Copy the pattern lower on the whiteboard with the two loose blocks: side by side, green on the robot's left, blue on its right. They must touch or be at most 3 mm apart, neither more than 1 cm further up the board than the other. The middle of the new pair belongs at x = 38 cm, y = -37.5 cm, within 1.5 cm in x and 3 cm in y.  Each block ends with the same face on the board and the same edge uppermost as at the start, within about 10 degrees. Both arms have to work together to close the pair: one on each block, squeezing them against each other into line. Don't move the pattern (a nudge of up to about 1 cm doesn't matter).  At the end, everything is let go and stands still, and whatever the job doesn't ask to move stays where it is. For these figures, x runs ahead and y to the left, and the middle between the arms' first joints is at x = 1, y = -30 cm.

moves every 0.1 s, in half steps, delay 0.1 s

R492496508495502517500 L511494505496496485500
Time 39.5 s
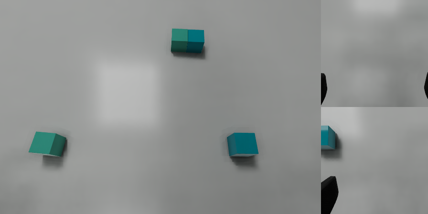C533 R571554281502545589600502497100 L415561276492555583599498511100

R485492515492504534500 L519488511490494472500
R472486529481512564500 L536478522482486446500
R459476539475516583500 L552470531477480429500
R450472550466524597500 L562464542470474415500
R445474557460528602500 L568462549463470410500
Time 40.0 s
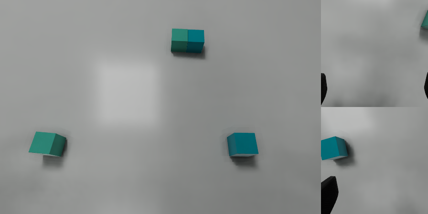C533 R567553285491554584593534488100 L420558280503564577594472520100

R440480561452534604500 L568464560457462409500
R438486562447538601500 L570466565452462409500
R433492564440542596500 L570470570449458412500
R430496565436544592500 L568472574446456413500
R436502566440546578500 L562480573449458423500
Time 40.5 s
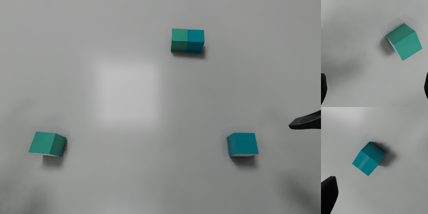C533 R553551298465569563537573442100 L434551295530576557547436560100

R442506562445542566500 L555486570451462433500
R450510550457532549500 L542498558461472450500
R459512543467526536500 L534506548470478463500
R473512532482514521500 L523512532483488479500
R482510525493508510500 L513512525491494490500
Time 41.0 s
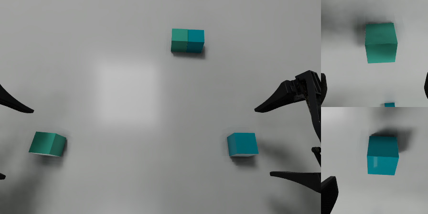C533 R545555307455573551501557418100 L441551305545577545514444581100

R490504518 L508506517
R493502510 L506502511
R498502505 L506500507
R498502504 L507500505
R498504504 L507500505
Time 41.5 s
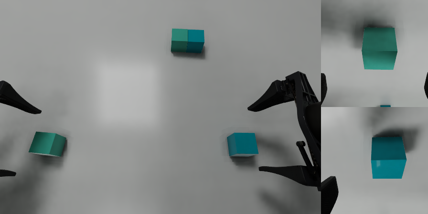C533 R543556310454573551497556417100 L442553307546577544511446584100

R497504503 L507500505
L505500504
hold
hold
hold
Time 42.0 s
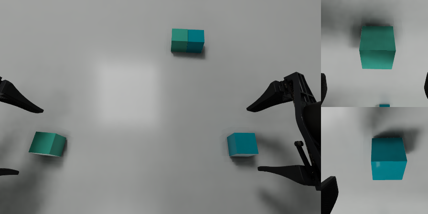C533 R543556310454573550497555417100 L443553308547577544511446583100

hold
R495518507 L504514511500506491500
R491534516 L509530524499512482500
R490546524500498500486 L512542532500514480487
R488550527501498498486 L512548533498514484487
R490540524501498498486 L508542527500508491487
R492528518503498499493 L505528519502504496493
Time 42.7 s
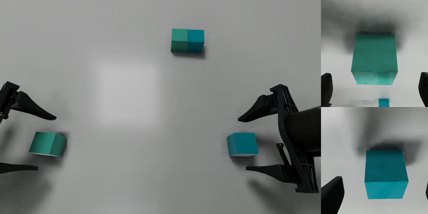C533 R541564313454574549497554416085 L445559313558572538511446584086

R497512512503498499460 L500516509503500499460
R498506505503498499460 L499508502500500500460
R499502502501500498460 L499504497500502500460
R500502500501500498460 L499504497500502500460
R501502498500500500461 L499504497500502500462
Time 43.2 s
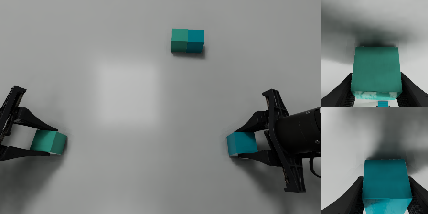C533 R540566315453573550497555417040 L446561315559571539510446583040

R503502499501500498461 L499504497500502500462
R503502499501498498461 L499504497499502502462
L499504497
L499504497
L499504497
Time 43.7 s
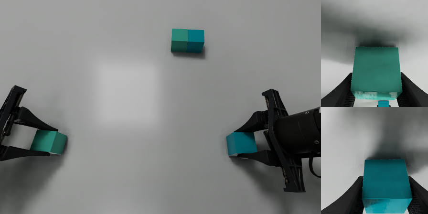C533 R540566315453573550498555417040 L446561315559571539511445583040

L499504497
hold
hold
hold
hold
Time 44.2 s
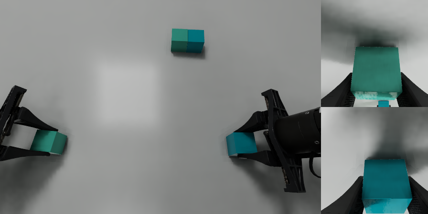C533 R540566315453573550498556417040 L446561315559571539511445583040

R501490494 L503492493
R500478489 L507480488
R491472500 L532472501500498500490
R483464514 L559464515503498497490
R471452536 L596450535506496496490
R464450548 L616444555507492494490
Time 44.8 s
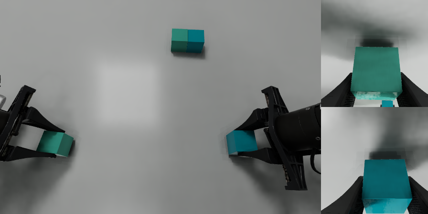C533 R538563317453573549498555416040 L454560314559573535514448584040

R459448554 L629442565508490492490
R458448556501502503490 L632442567508490492490
R458450556 L633440565508490492490
R457450553 L634438563508490492490
R457450553 L634438563507490490490
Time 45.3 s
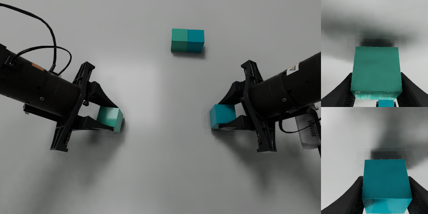C533 R531556327453573550497555416040 L478554325558572537512447584040

R457450553 L637438562507492490490
R463456549 L620442555507492490490
R466462542 L606446546507494490490
R476472531 L573456532506496492490
R481478522 L552464521503496493490
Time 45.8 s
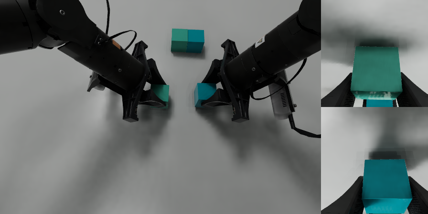C533 R524549337453573549497554416040 L503548337558570541507446584040

R488484512 L528472510502498495490
R493486506 L515474505502498495490
R495484502 L506476501504498495490
R495482502 L504476500504498495490
R495482502 L504478500504498495490
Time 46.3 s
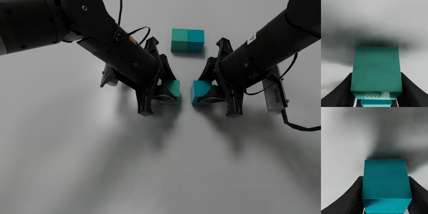C533 R523549339454574549497554416040 L507547339558570541507446584040

R495482502 L504476500503498493490
R496484500 L504478500502500495490
R496490500 L504478500504500495490
R498496499 L504482500
L503488499
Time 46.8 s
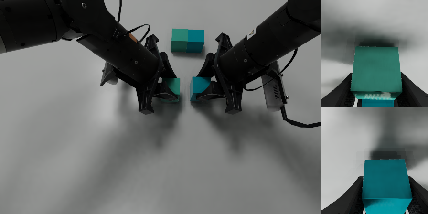C533 R522547339453573550497555416040 L507546339559569542506445583040

L501490498
L500492500
L500494500
L500496500
hold
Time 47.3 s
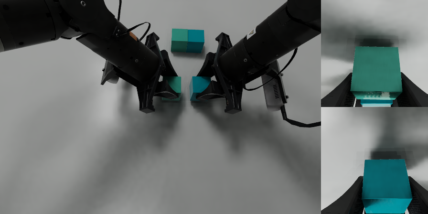C533 R522547339453573550497555416040 L508545339559569542505444583040

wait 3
R496502505501498503490 L505504502499502497490
R489504510502496505490 L511508505500502496490
R485508513502496505490 L515510506
R481510514 L516516507
R481510514 L518524504
R480508511 L520526500
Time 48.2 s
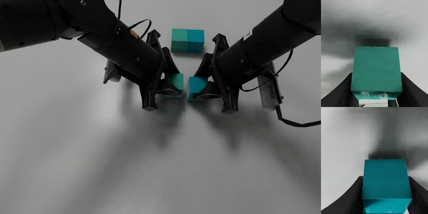C533 R520548340452572549498555417040 L510544340561566543504443582040

R483504508 L515522500
R484500506 L513520501
R483500508 L515520500
R483500508 L515520500
R482500505 L516520498
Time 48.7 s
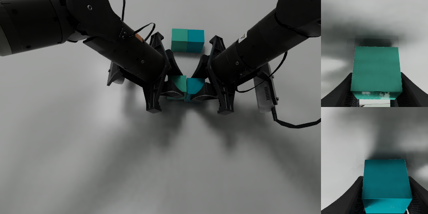C533 R519548341452572549497555416040 L511545339561566543504443582040

R487502505 L513518499
R489502506 L511518500
R489500504501498503525 L509518500496504500526
R491500505501498503525 L510516498496504500526
R491500505501498503521 L509516500496504500522
